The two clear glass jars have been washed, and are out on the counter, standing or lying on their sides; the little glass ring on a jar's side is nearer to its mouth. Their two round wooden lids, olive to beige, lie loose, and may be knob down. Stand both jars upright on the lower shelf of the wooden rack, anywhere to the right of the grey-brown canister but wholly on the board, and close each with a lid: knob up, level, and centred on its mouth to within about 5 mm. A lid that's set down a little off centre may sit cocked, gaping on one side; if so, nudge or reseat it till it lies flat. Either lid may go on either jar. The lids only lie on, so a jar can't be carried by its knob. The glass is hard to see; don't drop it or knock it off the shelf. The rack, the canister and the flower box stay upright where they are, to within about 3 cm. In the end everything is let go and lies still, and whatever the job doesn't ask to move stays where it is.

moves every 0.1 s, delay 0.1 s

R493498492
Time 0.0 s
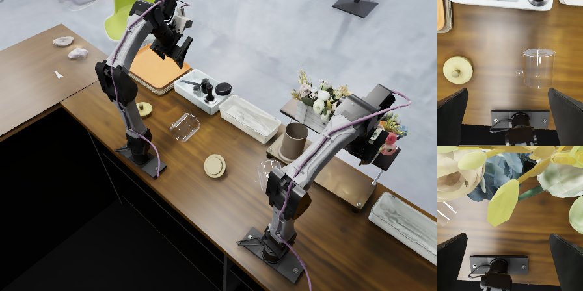C551 R596694399534587537576497436087 L456695510528588537578501438087

R487496483
R473493467
R463486455502498498500
R456504475507488497500
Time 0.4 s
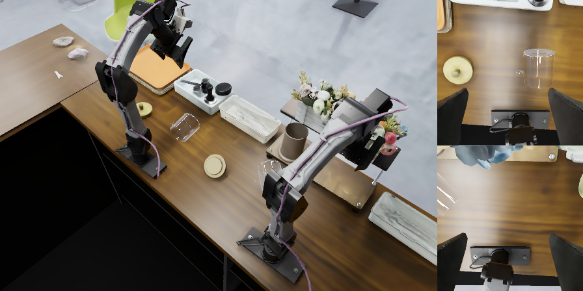C551 R591695392531589534576498435087 L456695510528588537578501438087

R456525503512478497500
R455546525513470500500
R451554534513465503500
R449556534514464503500
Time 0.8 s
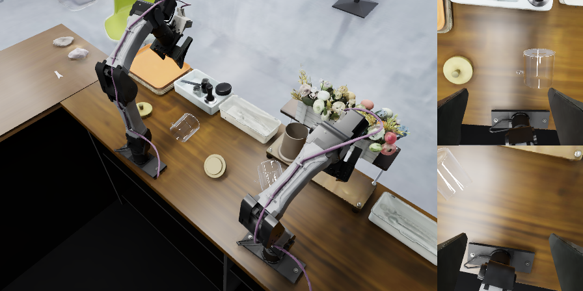C551 R577705392526584548587501451087 L456695510528588537578501438087

R447555533515464503500
R449551530515466502500
R452548527515468501500
R463544522511476501500
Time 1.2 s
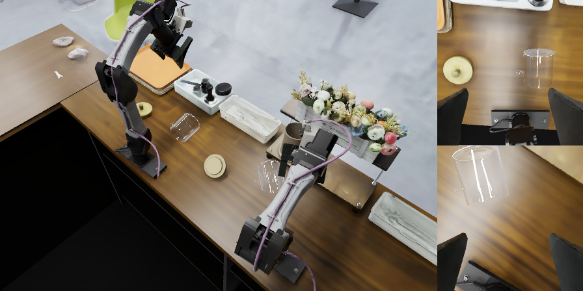C551 R563726404504575566599506487087 L456695510528588537578501438087

R471541518508484501500
R481530514505491501500
R487521509502496502500
R494508506
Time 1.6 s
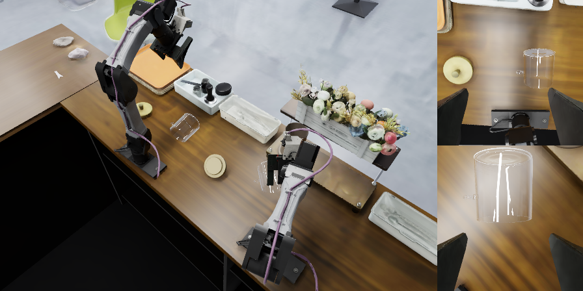C551 R555741410492570571600506505087 L456695510528588537578501438087

R497502504
R498500503
R498498503
R498498503
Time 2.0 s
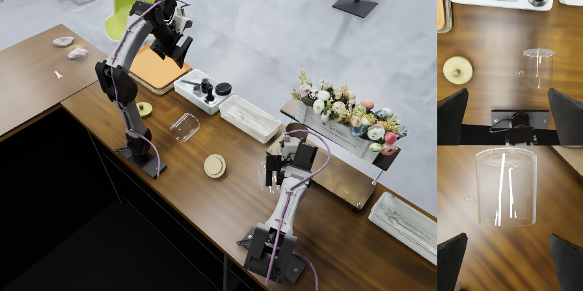C551 R554742410491570571600507505087 L456695510528588537578501438087

R498498503
R499499502
hold
hold
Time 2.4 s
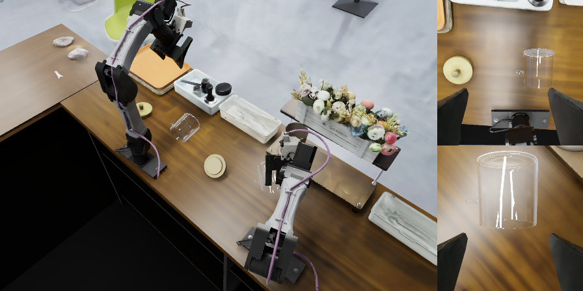C551 R554742411491569571600508505087 L456695510528588537578501438087

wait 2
R498508503503499500500
R497517506504499500500
R494528505502499502500
R492533505501499503500
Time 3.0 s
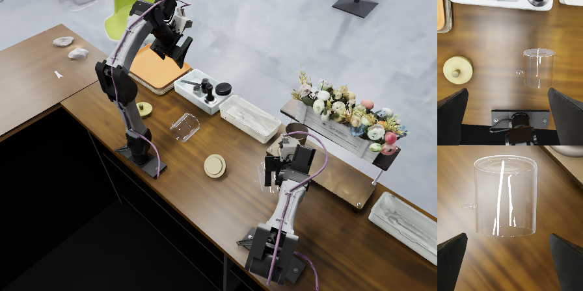C551 R554746413491566574600506506087 L456695510528588537578501438087

R493531505499499503500
R493527503497500503500
R495520504
R497517504
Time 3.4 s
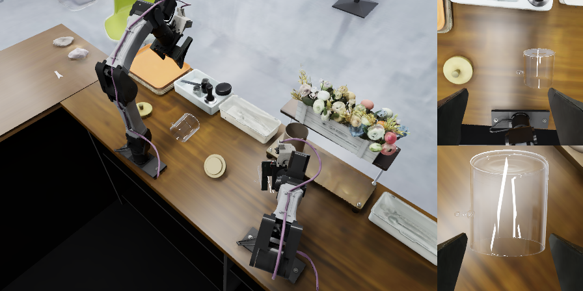C551 R552755416489565575599508508087 L456695510528588537578501438087

R500508503500501500500
R501500501501501499500
R502497501
R502497501
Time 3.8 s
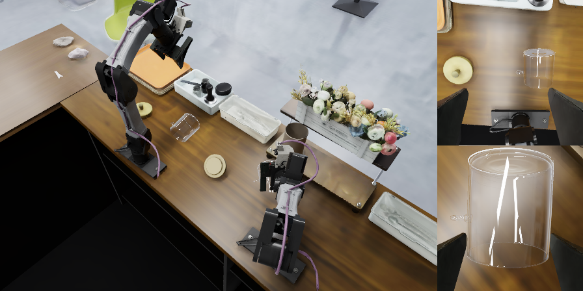C551 R551758417488565575599509508087 L456695510528588537578501438087

R502498501
R502498501
R502498501
R501498501
R501498501501500499460
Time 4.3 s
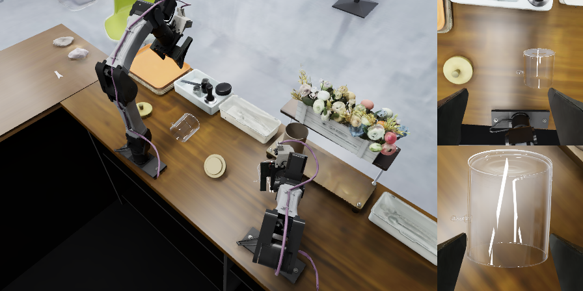C551 R551757417489565575599508508087 L456695510528588537578501438087

R501499500501500499460
R501499500501500500460
R500499501501500500460
R500499501500500500460
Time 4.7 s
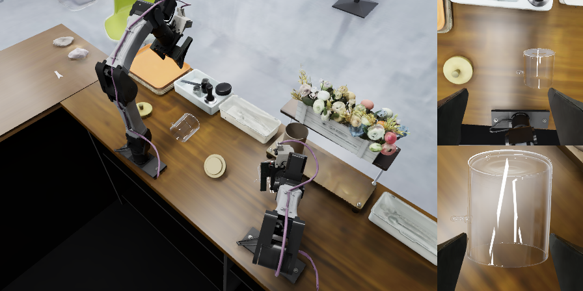C551 R551757417489565576599508507086 L456695510528588537578501438087

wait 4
R501477504504500499490
R502455507507500498490
R510449505506507503490
R518452505504514509490
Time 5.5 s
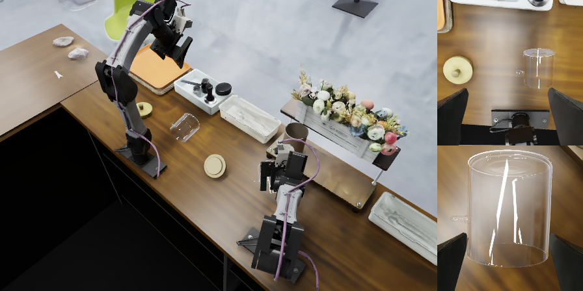C551 R551752416490565576599508507086 L456695510528588537578501438087

R525473494496526522490
R527488487490533532490
R528489486491538538490
R527485487494541540490
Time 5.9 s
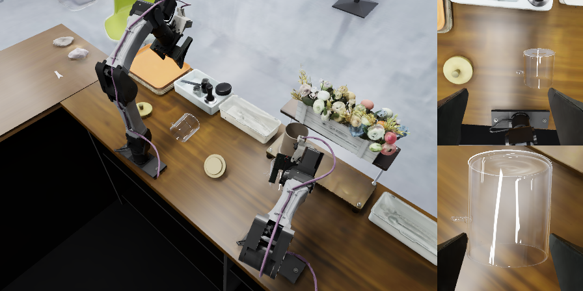C551 R560747411499570572593527476086 L456695510528588537578501438087

R527480487497543540490
R527479487498543539490
R526482487499544540490
R526483487500544539490
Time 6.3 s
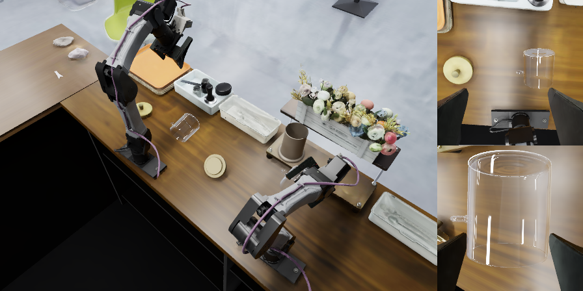C551 R570745403504577564553553434086 L456695510528588537578501438087

R526483486502544540490
R527483486503544539490
R528482486504545539490
R528482486505545539490
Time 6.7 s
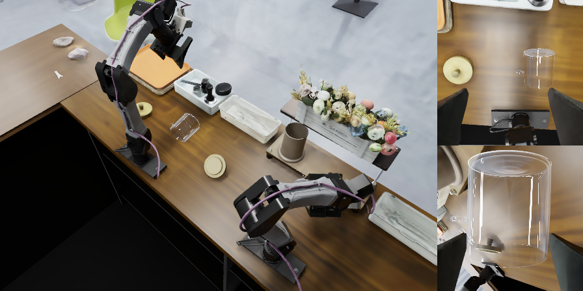C551 R578744395502581559490559420086 L456695510528588537578501438087

R529483485506545539490
R530484485506545539490
R531483484507545540490
R531482483507546541490
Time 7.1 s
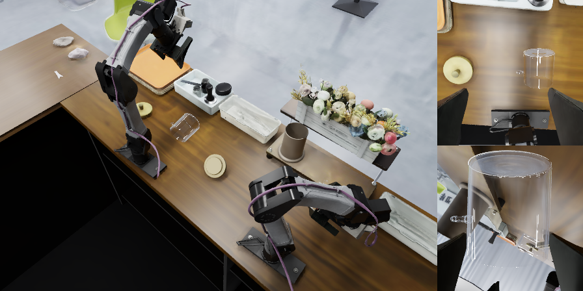C551 R585742388498581559432542440086 L456695510528588537578501438087

R532482483508544538490
R532482484509542536490
R532485496509533527490
R533489507508525520490
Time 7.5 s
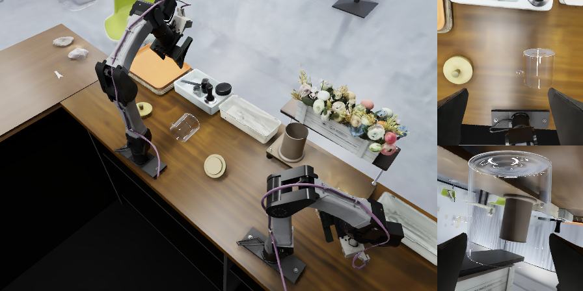C551 R593739382495577564403511479086 L456695510528588537578501438087

R528491515507516513490
R524492518506509508490
R515491515506505505490
R509491509506504503490
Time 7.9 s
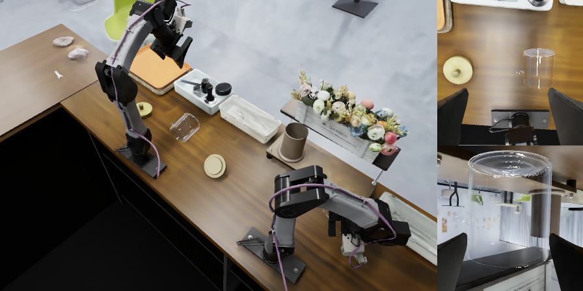C551 R601739384495575566400499494086 L456695510528588537578501438087

R506491505505503502490
R505492505505501501490
R505492505505501500490
R505492505505500500490
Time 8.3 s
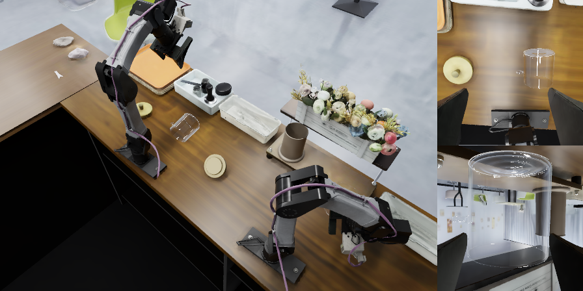C551 R601739385496574567400497497086 L456695510528588537578501438087

R504493504504500500490
R502495503
R500497502
hold
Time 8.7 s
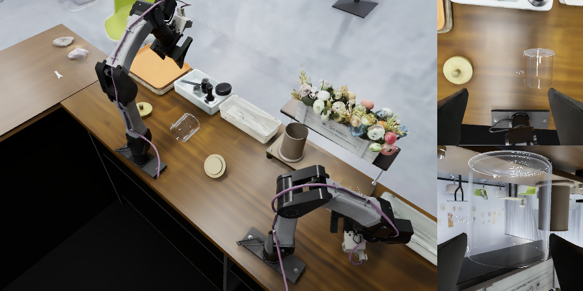C551 R603737386496572570400498497086 L456695510528588537578501438087

hold
hold
hold
R508502508
R516503518
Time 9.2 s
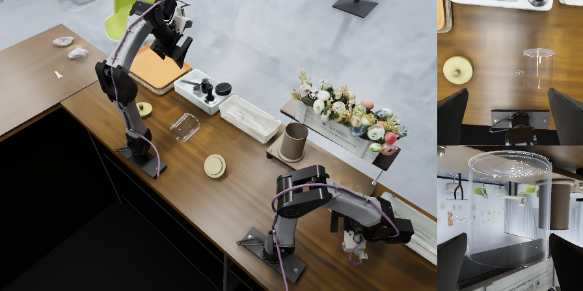C551 R603737386496571570400498497086 L456695510528588537578501438087

R527505531500501500490
R534505539
R532505537500504503490
R528506532499505504490
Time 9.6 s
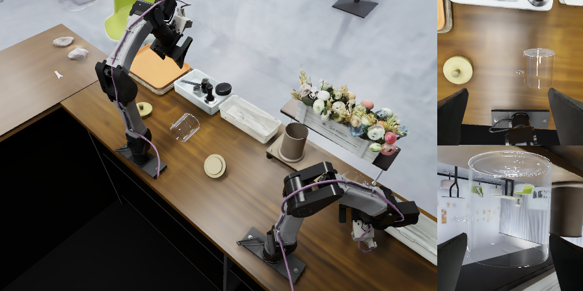C551 R612739397497571570400502493086 L456695510528588537578501438087

R522508523499505504490
R519511518498504503490
R508518508497503504490
R500524502497503505490
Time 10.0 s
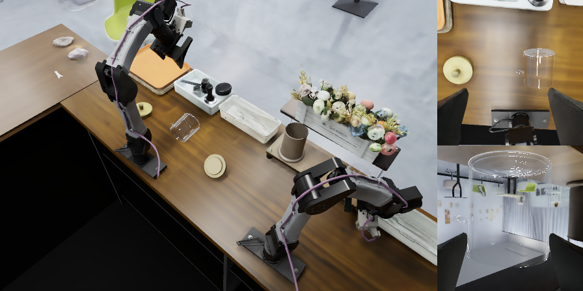C551 R619741406495570571400499495086 L456695510528588537578501438087

R502515499497502502490
R503508498498502500490
R502505498
R502504498
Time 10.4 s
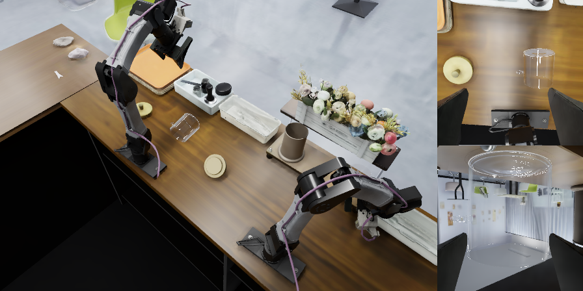C551 R620743407496570571400497496086 L456695510528588537578501438087

R501505498
R501504498
R501505498
R501505498
R500504498498500499514
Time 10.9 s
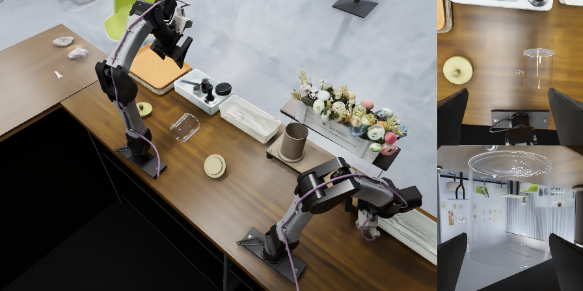C551 R621743407496571571400498497086 L456695510528588537578501438087

R499504498
R499503498
R498503499
R498503499
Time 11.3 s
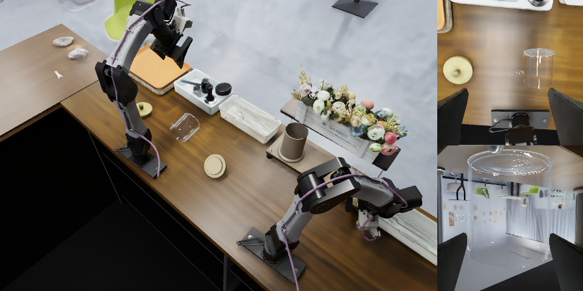C551 R621744407497571570400498497086 L456695510528588537578501438087

R498503499
R500506493499501501500
R501510487
R505503478499501499500
R508495469499501498500
R505489458501499497500
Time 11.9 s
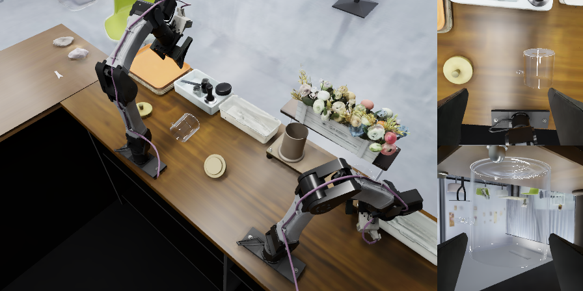C551 R621745404497572570400498498086 L456695510528588537578501438087

R504483453503496494500
R497475465512485483500
R488470479520475473500
R477470504523466458500
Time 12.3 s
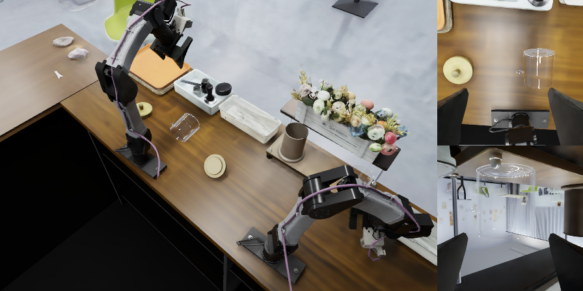C551 R619741390494569572400499494086 L456695510528589537578501438087

R471471521523463446500
R463476528518464441500
R457477531513466439500
R456481527507470439500
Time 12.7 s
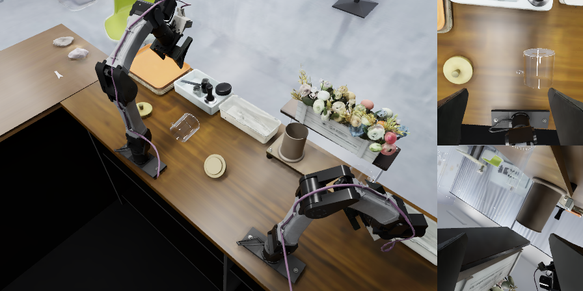C551 R610736396498557582421549464086 L456695510528589537578501438087

R456487523502473442500
R457492519498476444500
R461498516495479444500
R465500514493481444500
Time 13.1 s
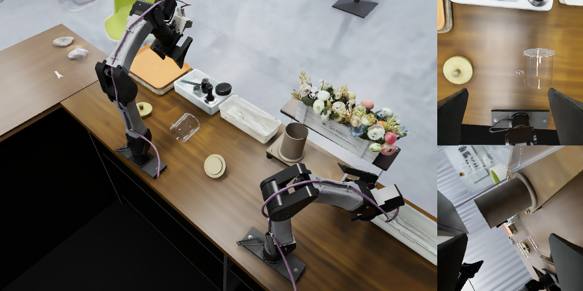C551 R597732405509552585481585450086 L456695510528589537578501438087

R468502513493483444500
R471501512493482444500
R473500512493481445500
R473499513492478446500
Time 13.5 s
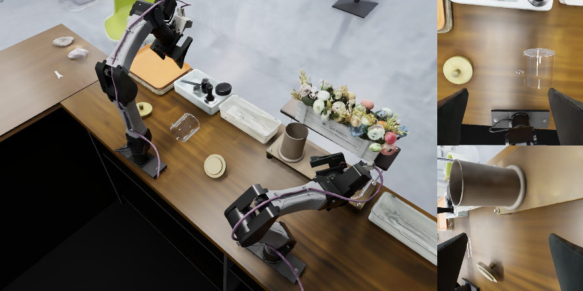C551 R584730412519546587545575451086 L456695510528589537578501438087

R472498513492476446500
R471491515493472447500
R471484516493468447500
R469486518491464451500
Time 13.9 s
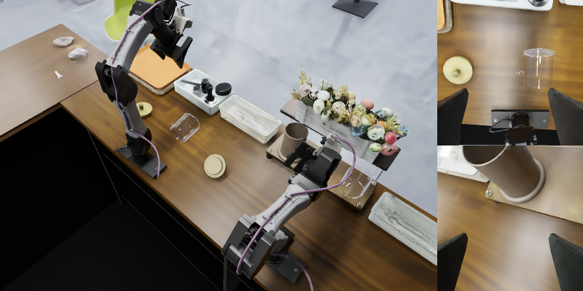C551 R569729418511543590588537472086 L456695510528589537578501438087

R469484521491460453500
R465484522492457456500
R462485522493454459500
R459482525494451462500
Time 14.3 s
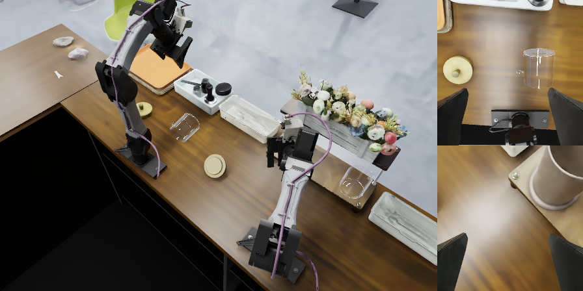C551 R553727425487556582598497518086 L456695510528589537578501438087

R456478529496448465500
R451481535497446469500
R447484539497445472500
R444490545498447475500
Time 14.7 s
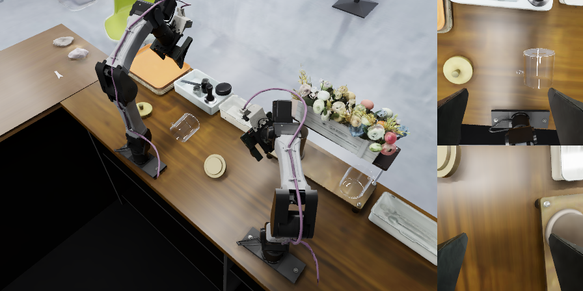C551 R534724433464573557568478570086 L456695510528589537578501438087

R444494551500449478500
R447501556503453478500
R450505561507456478500
R451504562516456474500
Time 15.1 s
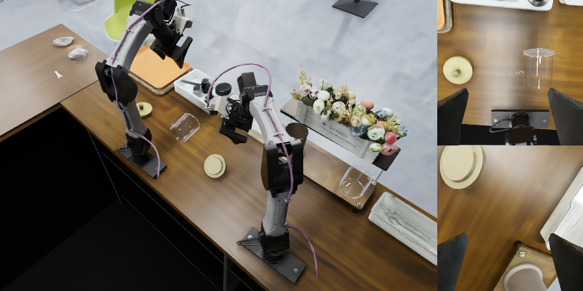C551 R514725450458586529516476596086 L456695510528589537578501438087

R451502563524456472500
R446498553529456470500
R444497544531457469500
R445507536528462472500
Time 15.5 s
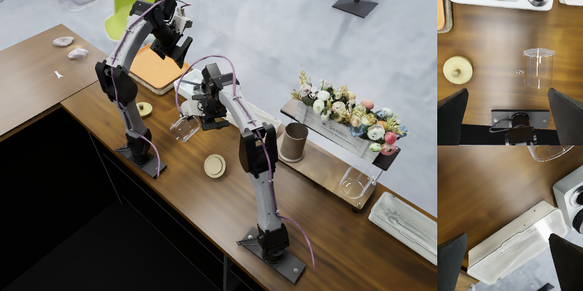C551 R493727468467590530463459583086 L456695510528589537578501438087

R448517532525468476500
R465532528516479482500
R478541525510488487500
R491537519505495491500
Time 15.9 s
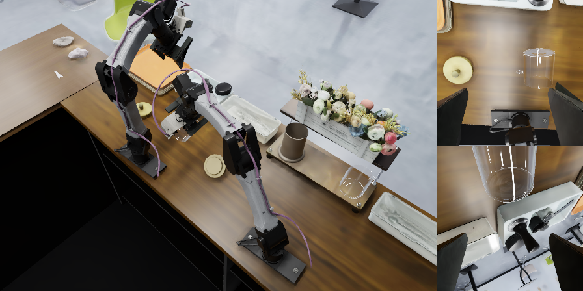C551 R473734477471587541432452555086 L456695510528589537578501438087

R499532512501499493500
R502521506500500495500
R501512503500500497500
R502507502
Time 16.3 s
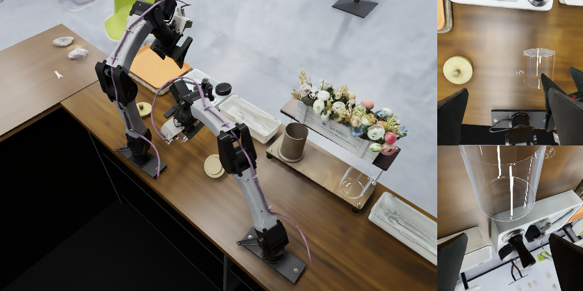C551 R471742481474587542428453552086 L456695510528589537578501438087

R502507501
R502507501
R502507501
R502507501
R502506500
